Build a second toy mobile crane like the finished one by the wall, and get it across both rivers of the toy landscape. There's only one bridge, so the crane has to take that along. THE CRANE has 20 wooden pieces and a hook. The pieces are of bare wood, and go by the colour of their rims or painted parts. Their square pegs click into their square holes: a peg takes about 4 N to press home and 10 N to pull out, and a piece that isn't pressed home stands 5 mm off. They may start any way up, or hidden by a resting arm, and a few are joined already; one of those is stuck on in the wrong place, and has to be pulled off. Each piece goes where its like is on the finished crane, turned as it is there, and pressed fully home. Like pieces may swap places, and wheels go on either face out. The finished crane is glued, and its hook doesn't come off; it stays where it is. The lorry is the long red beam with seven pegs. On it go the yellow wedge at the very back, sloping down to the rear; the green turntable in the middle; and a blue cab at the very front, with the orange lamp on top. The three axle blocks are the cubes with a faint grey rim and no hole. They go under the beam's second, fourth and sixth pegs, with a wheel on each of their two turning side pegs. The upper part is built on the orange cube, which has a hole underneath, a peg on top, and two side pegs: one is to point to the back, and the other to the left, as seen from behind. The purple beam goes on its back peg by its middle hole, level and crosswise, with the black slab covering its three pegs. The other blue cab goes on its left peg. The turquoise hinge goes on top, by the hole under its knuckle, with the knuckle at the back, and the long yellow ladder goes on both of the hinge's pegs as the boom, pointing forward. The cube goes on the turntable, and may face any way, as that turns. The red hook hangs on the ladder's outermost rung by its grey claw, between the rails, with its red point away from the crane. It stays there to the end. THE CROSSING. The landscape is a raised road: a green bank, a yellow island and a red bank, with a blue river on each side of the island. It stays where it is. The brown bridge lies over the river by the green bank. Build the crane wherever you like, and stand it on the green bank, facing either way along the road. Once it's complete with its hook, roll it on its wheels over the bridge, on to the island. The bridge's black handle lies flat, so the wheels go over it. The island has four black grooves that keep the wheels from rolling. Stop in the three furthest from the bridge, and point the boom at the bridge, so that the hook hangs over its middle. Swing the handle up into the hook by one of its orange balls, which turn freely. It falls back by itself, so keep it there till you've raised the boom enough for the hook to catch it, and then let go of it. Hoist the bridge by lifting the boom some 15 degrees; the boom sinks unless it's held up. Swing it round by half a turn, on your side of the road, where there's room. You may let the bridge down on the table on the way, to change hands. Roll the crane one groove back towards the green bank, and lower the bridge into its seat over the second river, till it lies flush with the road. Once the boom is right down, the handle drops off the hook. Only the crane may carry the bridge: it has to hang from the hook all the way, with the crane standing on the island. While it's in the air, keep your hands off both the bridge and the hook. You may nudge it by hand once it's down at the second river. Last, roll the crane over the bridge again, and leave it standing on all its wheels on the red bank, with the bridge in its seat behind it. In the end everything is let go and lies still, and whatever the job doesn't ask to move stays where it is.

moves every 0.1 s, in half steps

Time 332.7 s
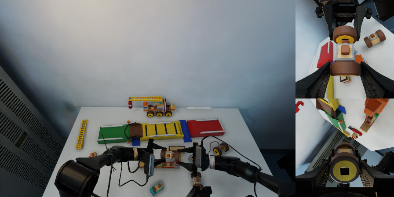C547 R530679317409529529492558419051 L517683322593533514492558419051

hold
R494500503
R490502504
R490508510500496503490
R490514516499492504490
R489514514500490506490
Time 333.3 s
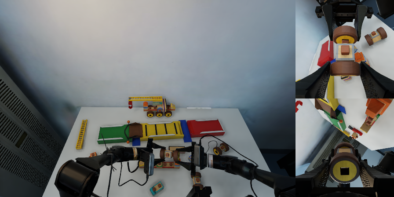C547 R529680319408528528493557418051 L516684324592535516493558419051

R489512511500490506490 L504496493
R487510510501490504490 L508492489501504496490
R490508507501492504490 L508488486500506494490
R489506506501492504490 L511486483501508493490
R486506506501492504490 L514484480500510492490
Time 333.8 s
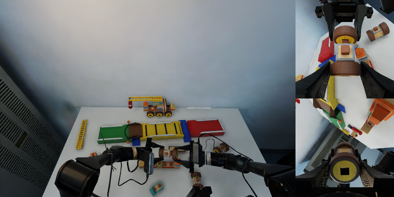C547 R528682321407526525494557418051 L515686325591537519494558419051

R486506503500494503490 L514482477500510492490
R489502500500494503490 L517480475500512492490
R490500499500494503490 L518478473501512490490
R492500497500494503490 L518478473501512490490
R492498497500494503490 L520476472501514490490
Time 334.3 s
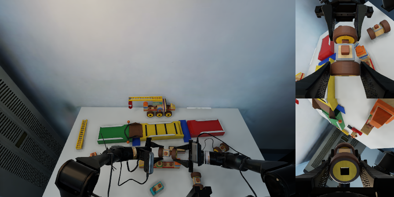C547 R527683322406526524495556418051 L514687326590538520494558419051

R490498496501494504490 L520476472500514489490
R490498496503496503490 L520476472500514489490
R492498494 L520476472500514489490
R492498494 L521476470500514489490
R492498494 L521476470501514487490
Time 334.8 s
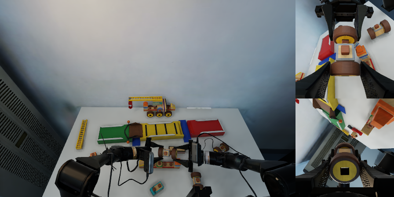C547 R527683322406525524495557418051 L514687326590538521494558418051

R497498497499498501490 L521476470503514489490
R503500500499500499490 L521476470501514490490
R506494494500502497490 L521476470500514489490
R508490489500504494490 L521476470500514489490
R508488480500506494490 L520478472501514490490
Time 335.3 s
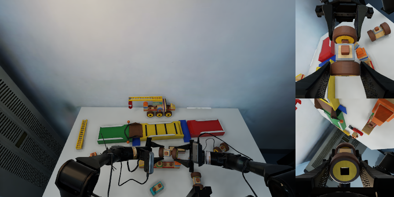C547 R528682322407526526494558419051 L515685326591536520495557418051

R510488479499506493490 L515482473501512493490
R510488479497506492490 L511486477503510494490
R510488479497506492490 L508490483503508497490
R510494482497504494490 L506494486501506499490
R513502482497502494490 L503496492
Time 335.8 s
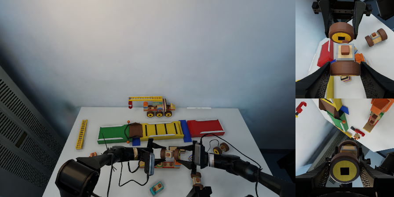C547 R530677319410529531491558419051 L517684323593533516493557418051

R511508483 L500496494
R508510489 L500498494
R507512493 L500496494
R504512496 L500496494
R500514497499496499490 L500496494
